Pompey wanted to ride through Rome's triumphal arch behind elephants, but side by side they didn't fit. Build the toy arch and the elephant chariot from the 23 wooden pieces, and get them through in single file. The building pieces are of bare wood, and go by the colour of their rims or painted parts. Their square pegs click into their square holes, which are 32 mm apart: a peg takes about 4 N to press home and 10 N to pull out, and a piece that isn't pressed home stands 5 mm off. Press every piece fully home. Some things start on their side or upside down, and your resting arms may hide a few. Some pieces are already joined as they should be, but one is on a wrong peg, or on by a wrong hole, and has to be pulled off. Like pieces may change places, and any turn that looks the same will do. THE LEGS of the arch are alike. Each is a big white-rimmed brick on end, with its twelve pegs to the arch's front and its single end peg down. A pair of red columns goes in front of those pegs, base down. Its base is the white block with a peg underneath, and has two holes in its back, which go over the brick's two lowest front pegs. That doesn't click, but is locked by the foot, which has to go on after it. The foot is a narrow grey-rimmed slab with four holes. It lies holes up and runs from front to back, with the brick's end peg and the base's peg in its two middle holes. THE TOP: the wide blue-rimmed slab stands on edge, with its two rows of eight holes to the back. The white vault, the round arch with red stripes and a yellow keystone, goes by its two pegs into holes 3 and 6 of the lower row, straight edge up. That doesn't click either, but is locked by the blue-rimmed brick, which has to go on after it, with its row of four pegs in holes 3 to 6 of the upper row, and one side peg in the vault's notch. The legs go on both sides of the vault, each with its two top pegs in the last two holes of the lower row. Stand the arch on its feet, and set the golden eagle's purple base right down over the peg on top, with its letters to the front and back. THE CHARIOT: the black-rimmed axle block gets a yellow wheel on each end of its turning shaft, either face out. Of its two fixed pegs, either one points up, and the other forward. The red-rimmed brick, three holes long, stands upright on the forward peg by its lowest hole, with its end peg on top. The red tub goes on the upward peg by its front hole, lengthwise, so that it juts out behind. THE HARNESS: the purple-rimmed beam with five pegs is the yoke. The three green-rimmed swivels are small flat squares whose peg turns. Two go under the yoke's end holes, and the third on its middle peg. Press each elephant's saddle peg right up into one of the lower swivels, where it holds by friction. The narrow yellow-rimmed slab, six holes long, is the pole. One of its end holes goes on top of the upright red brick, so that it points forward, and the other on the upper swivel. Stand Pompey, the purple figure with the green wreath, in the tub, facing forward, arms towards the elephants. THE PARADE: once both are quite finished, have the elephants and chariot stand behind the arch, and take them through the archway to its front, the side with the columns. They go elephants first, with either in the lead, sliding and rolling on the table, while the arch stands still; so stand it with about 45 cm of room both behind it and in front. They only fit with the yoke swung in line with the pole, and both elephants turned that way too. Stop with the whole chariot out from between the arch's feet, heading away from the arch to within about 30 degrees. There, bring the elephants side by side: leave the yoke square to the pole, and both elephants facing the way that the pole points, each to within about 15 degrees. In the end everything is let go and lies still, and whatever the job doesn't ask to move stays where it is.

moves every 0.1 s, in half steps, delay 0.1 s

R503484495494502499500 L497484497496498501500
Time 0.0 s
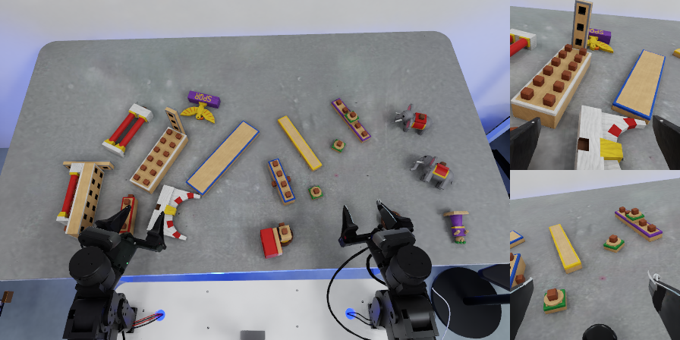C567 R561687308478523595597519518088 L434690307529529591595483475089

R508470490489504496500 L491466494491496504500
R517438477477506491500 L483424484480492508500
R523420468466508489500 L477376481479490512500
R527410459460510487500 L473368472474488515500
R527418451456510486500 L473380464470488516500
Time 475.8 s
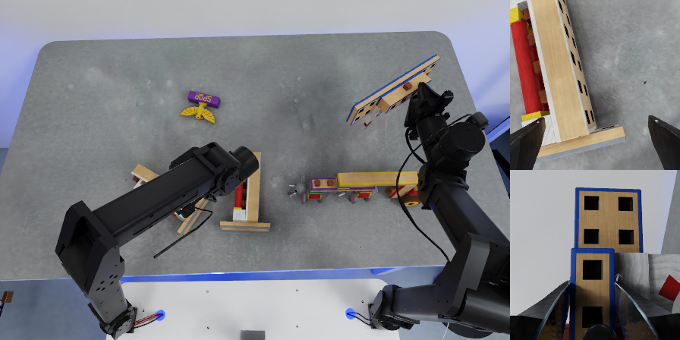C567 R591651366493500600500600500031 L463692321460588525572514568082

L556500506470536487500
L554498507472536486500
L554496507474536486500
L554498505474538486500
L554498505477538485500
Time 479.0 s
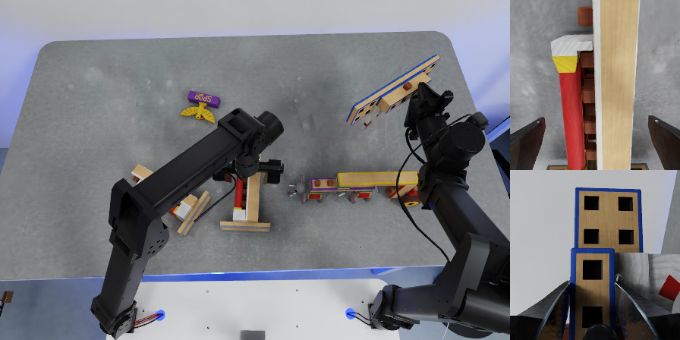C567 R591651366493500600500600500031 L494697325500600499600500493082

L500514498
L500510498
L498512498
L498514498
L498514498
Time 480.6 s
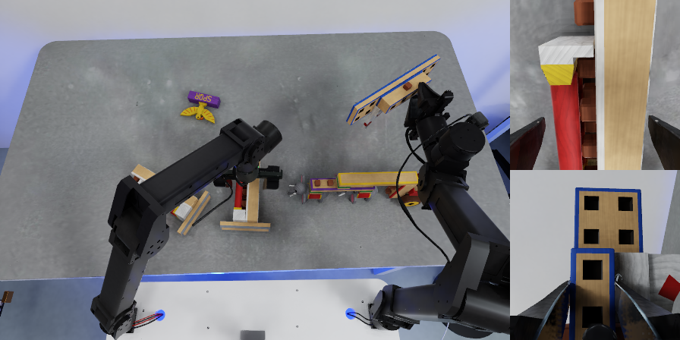C567 R591651366493500600500600500031 L494704325500600499600500494082

L500500500500498500460
L500500500500498500460
L500498500500500500460
L500500500500500500460
L500500500500500500460
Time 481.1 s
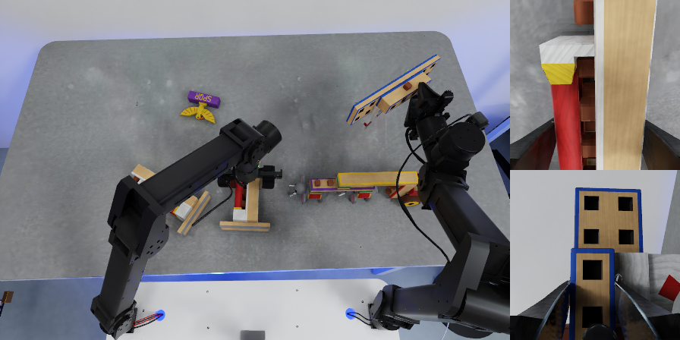C567 R591651366493500600500600500031 L494704325500600499600500495061

L500500500500500500460
L500490500
L500482500
L501450504508504500490
L502422511517508497490
L502422519530512494490
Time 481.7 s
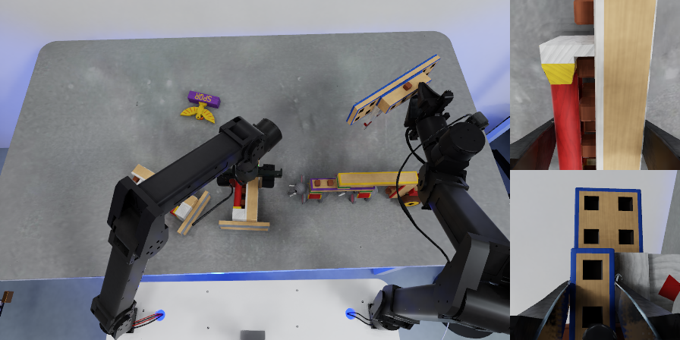C567 R591651366493500600500600500031 L494700325500600501600500494061

L503438523537516491490
L508464530542518493490
L514476538544518493490
L521478545547516492490
L526474551547514490490
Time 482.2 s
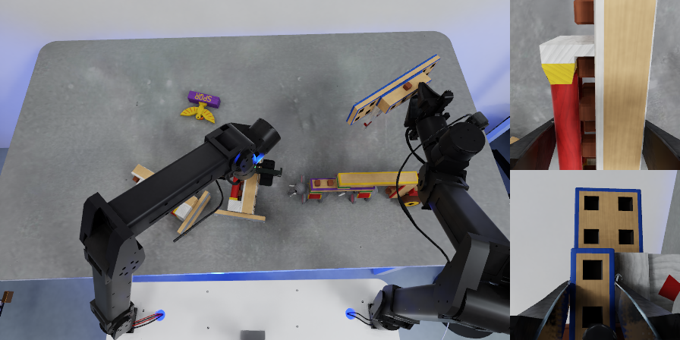C567 R591651366493500600500600500031 L494691329505596526598499482061

L528472553549512490490
L530470553551512490490
L530464551553510491490
L530460551553506489490
L528452549555504489490
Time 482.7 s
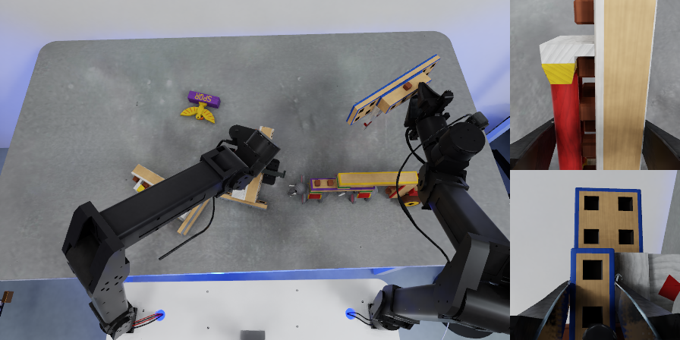C567 R591651366493500600500600500031 L498690337513583554596503472061

L524448548556502487490
L519442543556498487490
L516438538556496487490
L511432533556494485490
L508430528554492485490
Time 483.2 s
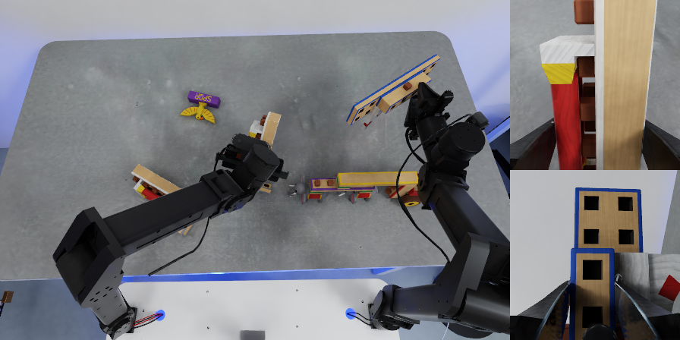C567 R591651366493500600500600500031 L501686344518560578595509471061

L501428523555488483490
L497428516555486481490
L490434508553482481490
L487436505552480478490
L489458506546478477490
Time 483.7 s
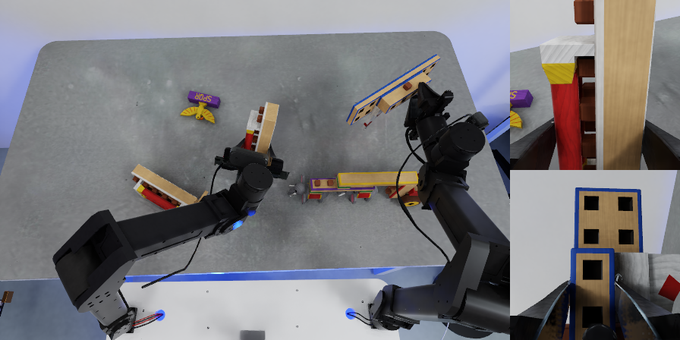C567 R591651366493500600500600500031 L500678346515529595598511481061

L493480505542478476490
L496494501531484480490
L494494499522490484490
L496490499515492487490
L498492500513494488490
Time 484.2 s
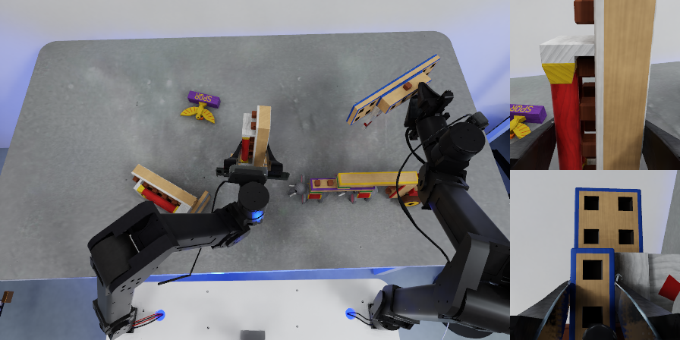C567 R591651366493500600500600500031 L499680346506508600600506494061

L500496498510496490490
L500496500510498490490
L498496500510496490490
L498496498510496490490
L498490498508498490490
